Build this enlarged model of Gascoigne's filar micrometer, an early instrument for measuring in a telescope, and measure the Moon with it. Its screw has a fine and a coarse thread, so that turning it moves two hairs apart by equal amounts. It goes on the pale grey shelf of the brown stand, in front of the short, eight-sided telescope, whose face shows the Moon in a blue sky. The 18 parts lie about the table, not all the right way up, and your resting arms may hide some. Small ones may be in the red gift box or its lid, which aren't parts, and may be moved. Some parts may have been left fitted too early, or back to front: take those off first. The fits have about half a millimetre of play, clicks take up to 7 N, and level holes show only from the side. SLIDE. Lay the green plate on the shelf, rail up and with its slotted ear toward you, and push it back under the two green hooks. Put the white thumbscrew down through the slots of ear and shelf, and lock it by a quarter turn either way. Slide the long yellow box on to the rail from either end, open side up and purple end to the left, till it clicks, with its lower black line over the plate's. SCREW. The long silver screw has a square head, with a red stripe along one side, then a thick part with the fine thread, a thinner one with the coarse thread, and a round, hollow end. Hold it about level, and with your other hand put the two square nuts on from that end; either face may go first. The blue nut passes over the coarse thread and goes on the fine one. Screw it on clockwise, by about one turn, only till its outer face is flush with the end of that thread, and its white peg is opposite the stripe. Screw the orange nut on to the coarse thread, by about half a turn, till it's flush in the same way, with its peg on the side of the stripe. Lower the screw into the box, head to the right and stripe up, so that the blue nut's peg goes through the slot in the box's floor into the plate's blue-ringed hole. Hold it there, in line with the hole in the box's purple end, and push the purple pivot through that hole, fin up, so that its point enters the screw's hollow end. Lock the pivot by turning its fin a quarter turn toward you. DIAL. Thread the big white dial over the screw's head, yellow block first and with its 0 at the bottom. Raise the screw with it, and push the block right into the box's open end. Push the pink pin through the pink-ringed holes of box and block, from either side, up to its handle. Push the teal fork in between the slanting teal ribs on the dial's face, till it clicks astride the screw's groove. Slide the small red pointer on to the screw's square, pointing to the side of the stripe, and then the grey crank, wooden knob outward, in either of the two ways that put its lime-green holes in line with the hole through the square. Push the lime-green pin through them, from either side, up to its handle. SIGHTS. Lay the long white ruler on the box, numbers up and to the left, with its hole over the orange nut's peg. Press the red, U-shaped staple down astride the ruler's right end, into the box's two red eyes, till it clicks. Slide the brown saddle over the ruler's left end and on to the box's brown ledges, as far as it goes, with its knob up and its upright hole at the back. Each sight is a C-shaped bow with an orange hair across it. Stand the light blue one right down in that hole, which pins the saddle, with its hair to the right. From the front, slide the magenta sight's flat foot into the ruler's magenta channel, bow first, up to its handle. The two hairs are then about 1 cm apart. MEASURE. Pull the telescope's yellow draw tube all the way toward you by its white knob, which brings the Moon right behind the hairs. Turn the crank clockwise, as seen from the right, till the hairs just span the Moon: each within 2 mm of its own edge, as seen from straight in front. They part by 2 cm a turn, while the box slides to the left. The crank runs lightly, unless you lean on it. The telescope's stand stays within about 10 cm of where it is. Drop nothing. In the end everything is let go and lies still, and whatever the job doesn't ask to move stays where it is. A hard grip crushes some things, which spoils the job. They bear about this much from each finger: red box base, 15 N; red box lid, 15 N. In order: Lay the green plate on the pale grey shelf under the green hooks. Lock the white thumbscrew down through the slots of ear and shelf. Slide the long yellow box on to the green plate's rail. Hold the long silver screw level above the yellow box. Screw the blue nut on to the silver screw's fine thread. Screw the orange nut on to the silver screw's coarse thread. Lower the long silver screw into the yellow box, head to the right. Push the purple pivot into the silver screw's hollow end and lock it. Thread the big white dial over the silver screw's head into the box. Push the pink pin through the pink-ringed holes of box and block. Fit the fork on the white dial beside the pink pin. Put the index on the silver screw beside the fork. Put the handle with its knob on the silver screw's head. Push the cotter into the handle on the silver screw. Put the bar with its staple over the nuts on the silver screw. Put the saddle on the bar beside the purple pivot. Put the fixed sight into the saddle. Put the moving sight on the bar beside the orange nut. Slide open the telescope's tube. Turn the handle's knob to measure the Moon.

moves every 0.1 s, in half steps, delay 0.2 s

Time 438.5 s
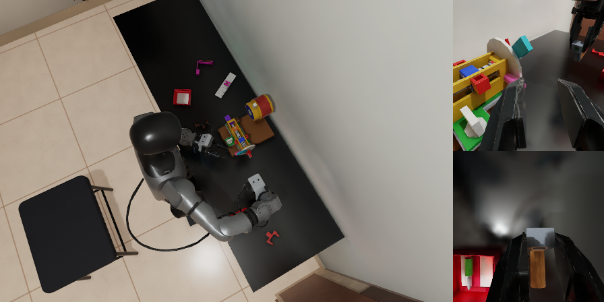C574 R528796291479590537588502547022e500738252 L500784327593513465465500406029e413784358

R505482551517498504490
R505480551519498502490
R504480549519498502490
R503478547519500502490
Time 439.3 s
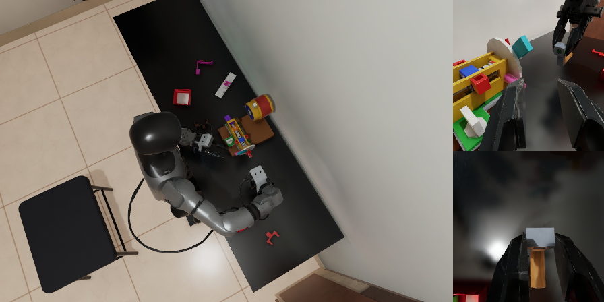C574 R528795303473583549589502546022e502743256 L500784327593513465465500406029e413784358

R504478549517498504490
R503478547517498504490
R502478538516498503490
R502478535514498499490
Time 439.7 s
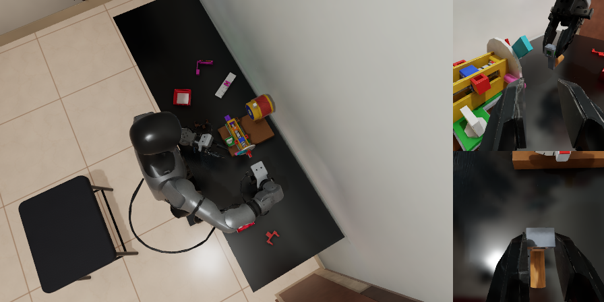C574 R527795309470578554589502546022e504745259 L500784327593513465465500406029e413784358

R501478534514498499490
R498478537513498500490
R498478537513498500490
R501480534511500499490
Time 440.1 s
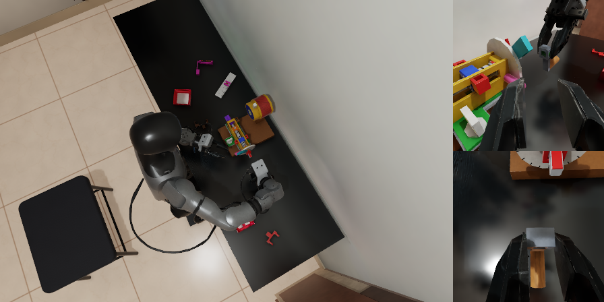C574 R527795312468576557589503546022e504746261 L500784327593513465465500406029e413784358

R501480534511498499490
R501478534511498499490
R499478533511498499490
R501478527510498498490
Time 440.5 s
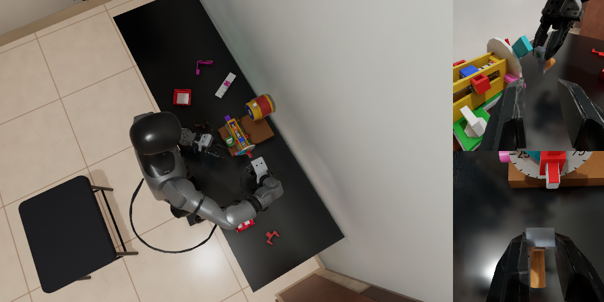C574 R526795315467574559588503546022e505747262 L500784327593513465465500406029e413784358

R503478528510498498490
R500478531510498498490
R500478528510498498490
R500478528510498498490
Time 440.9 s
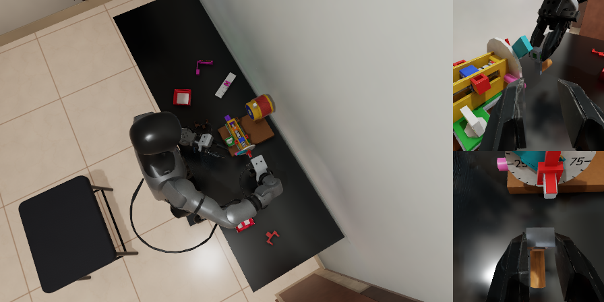C574 R526794317467573560589503546022e505747263 L500784327593513465465500406029e413784358

R499478530511498499490
R499478530511498499490
R500478528511498499490
R500478528510498498490
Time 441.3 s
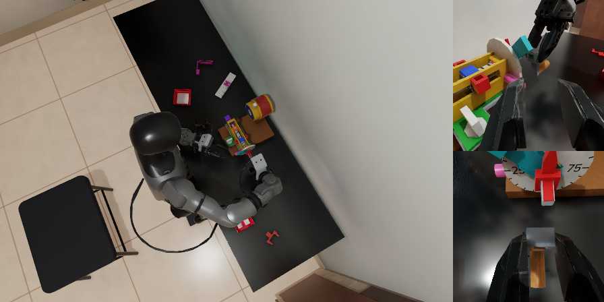C574 R526794318466572561589503546022e505747264 L500784327593513465465500406029e413784358

R500478528510498498490
R503478525510498498490
R501478524510498498490
R502478520510498498490
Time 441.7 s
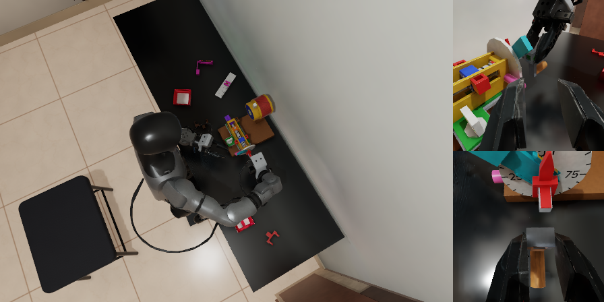C574 R525794320466571562589503545022e505748264 L500784327593513465465500406029e413784358

R502478520508498496490
R502478517508496496490
R502478517508496496490
R501482514507498498490
